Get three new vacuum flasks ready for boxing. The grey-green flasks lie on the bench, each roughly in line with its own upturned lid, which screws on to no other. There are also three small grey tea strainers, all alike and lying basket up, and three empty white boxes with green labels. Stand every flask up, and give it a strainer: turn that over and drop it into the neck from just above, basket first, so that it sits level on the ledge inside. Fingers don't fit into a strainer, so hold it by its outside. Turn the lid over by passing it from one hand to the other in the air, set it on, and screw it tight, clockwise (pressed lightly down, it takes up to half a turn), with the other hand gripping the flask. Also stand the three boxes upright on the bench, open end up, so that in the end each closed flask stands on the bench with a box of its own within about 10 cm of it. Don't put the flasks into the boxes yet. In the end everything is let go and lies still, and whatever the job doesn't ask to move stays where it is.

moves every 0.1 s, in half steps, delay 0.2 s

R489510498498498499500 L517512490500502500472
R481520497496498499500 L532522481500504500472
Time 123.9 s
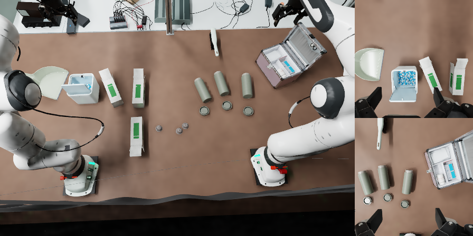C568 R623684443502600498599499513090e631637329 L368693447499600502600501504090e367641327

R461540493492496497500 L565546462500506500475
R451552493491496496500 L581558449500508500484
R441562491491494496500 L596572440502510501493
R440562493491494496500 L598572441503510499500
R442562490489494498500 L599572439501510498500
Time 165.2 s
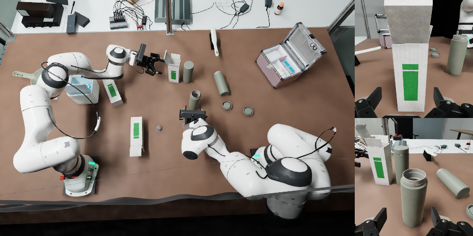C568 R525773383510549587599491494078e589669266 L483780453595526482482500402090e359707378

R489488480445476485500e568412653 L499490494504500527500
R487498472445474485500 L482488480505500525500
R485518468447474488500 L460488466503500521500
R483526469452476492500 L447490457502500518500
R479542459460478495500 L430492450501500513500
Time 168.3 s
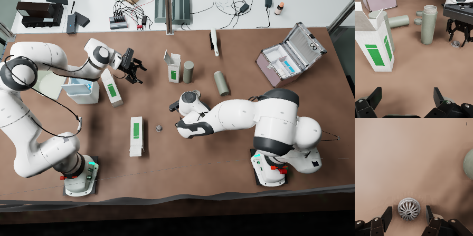C568 R515804364500600500581500559062e580655312 L454773429576563486482500402090e350663356

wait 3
R499500497500500500460 L500498500500500500482
R499498497500500500460 L500498500500500500482
R500498500500500500460 L500498500500500500485
R502498501500500500460 L498500499500500500494
R500490500500500500462
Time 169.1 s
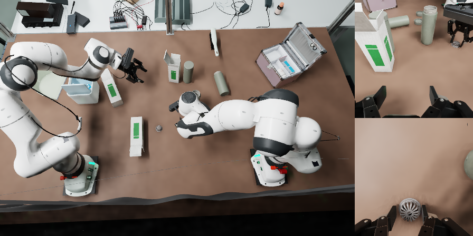C568 R514804364500600500581500559043e580655312 L454773429576563486482500402075e350663356

R501482498500500500469
R496440502503492507469 L506490492496498495500
R494406505505482511469e571450495 L510478485492498490500
R484374516515460525490e607434510 L521444469479496474500
R479370524522440535490 L530416455469494464500
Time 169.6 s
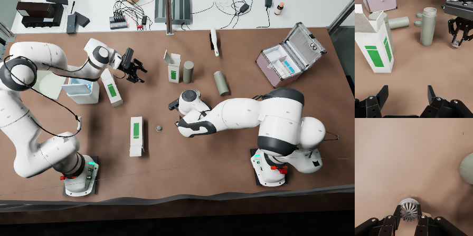C568 R513796365497600502578501562031e585651313 L455771428577562485482498402072e349663356

R475374529533436540490 L532404449465494459500
R480376530536438536490 L533408448465496462500
R478390526536446529490 L542410446462498460500
R489430517524468519490 L525448471477500477500
R484422523531464521490 L523450470475500476500
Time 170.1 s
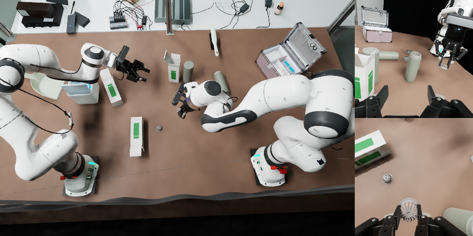C568 R506763372463591516535498594031e615638322 L463749416593528475482474405072e340666354

R474394524545452526490 L539432457461504464500
R479370534551452528490 L553420439451506452500
R495386540547462520490 L553448447451510455500
R489402531539468517490e531500497 L559456448453514456500
R489412531536474515490e518500495 L568464450454518454500
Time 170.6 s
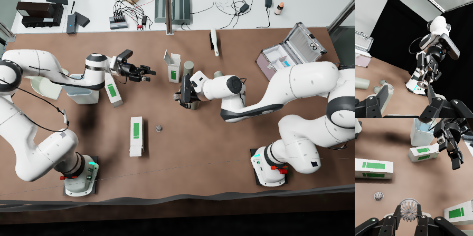C568 R501736380437573527500465594031e632637327 L472732403594487468466452420072e333678359

R492410536534478514490 L574468451454520454500
R492448526523488509490 L576466460470516470500
R482482512512494503490 L575458471487508487500
R482506502 L552456484
R488502504 L535474488
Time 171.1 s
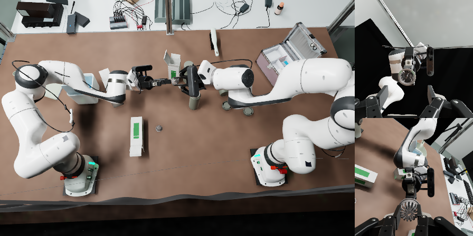C568 R498717388425557532489440579031e635637325 L490721390576444467436445447072e339703373

L512498496
L504502501
L503504502
L502504501
L502504501
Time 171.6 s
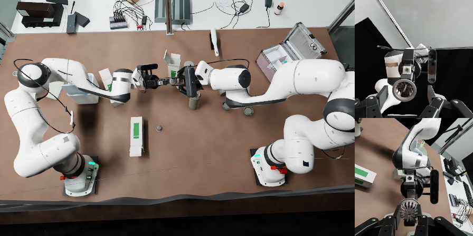C568 R496718389424557533488439578031e631637324 L496716387576443467436445447072e343702374

hold
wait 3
L499502504500500500460
L498504511500500500460
L499502509500500500460
L499500502500500500460
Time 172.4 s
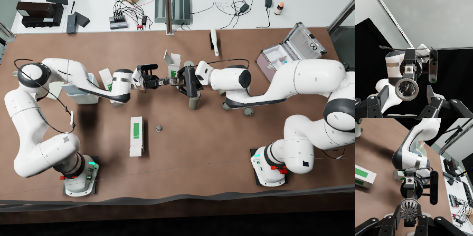C568 R496718388424556533488439578031e631637324 L496717388576444468436444447065e343702374

L501500498500502500460
L500500500500500500460
L500500500500500500460
L500500500500500500460
R498500499500500500540
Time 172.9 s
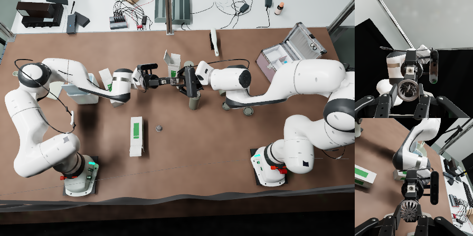C568 R496718388424556533488439578031e631637324 L496717389576444468436444447041e343702374

R498500499500500500540
R514488493500500500540 L487510505
R534476489500500500540 L473520511
R571498492498498489535 L471530514507500514490
R594530501494496477525 L478536511513502531490
